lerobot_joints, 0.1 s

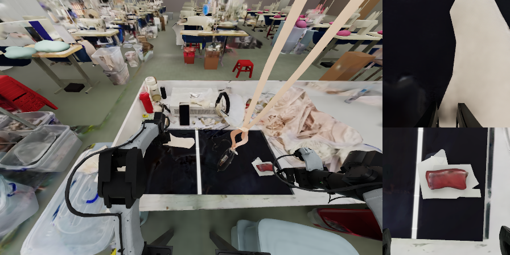R joints -43 91 78 -58 -19 -47, 296 -390 170, 45 2 -89, 12 -99 4, 97. L joints 2 132 105 -49 -3 -13, 503 213 25, 25 6 -97, 26 -97 1, 18. Camera 144 22 629, 63 2 -78, 5 -100 1
{"right_j1.pos": -43.0, "right_j2.pos": 90.8, "right_j3.pos": 78.2, "right_j4.pos": -57.9, "right_j5.pos": -19.0, "right_j6.pos": -47.1, "right_grip.pos": 99, "left_j1.pos": 1.5, "left_j2.pos": 132.2, "left_j3.pos": 105.2, "left_j4.pos": -48.5, "left_j5.pos": -3.0, "left_j6.pos": -13.0, "left_grip.pos": 18}

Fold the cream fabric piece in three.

{"right_j1.pos": -43.0, "right_j2.pos": 90.8, "right_j3.pos": 78.2, "right_j4.pos": -57.9, "right_j5.pos": -19.0, "right_j6.pos": -47.1, "right_grip.pos": 100, "left_j1.pos": 1.7, "left_j2.pos": 132.4, "left_j3.pos": 104.6, "left_j4.pos": -48.6, "left_j5.pos": -3.5, "left_j6.pos": -12.7, "left_grip.pos": 13}
